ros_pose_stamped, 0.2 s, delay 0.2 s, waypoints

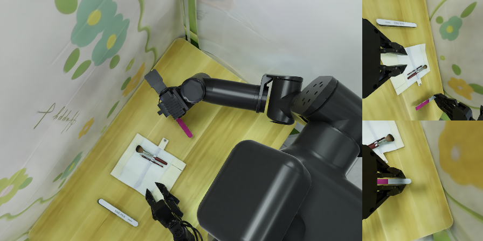R 338 -116 55, 10 -3 -99, -30 -95 0, 19. L 196 168 68, 68 -17 -71, -28 -96 -4, 34. Camera 207 1 1316, 5 -8 -100, -80 -60 1
right_pose: {position: {x: 0.3382, y: -0.1157, z: 0.0550}, orientation: {x: 0.987, y: -0.153, z: 0.053, w: 0.006}}
right_gripper: {position: 0.0187}
left_pose: {position: {x: 0.1963, y: 0.1684, z: 0.0684}, orientation: {x: 0.915, y: -0.139, z: 0.378, w: 0.035}}
left_gripper: {position: 0.0337}

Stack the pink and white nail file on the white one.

right_pose: {position: {x: 0.3266, y: -0.0969, z: 0.0590}, orientation: {x: 0.947, y: -0.316, z: 0.051, w: 0.017}}
right_gripper: {position: 0.0000}
left_pose: {position: {x: 0.2221, y: 0.0504, z: 0.0784}, orientation: {x: 0.906, y: -0.259, z: 0.325, w: 0.083}}
left_gripper: {position: 0.0401}
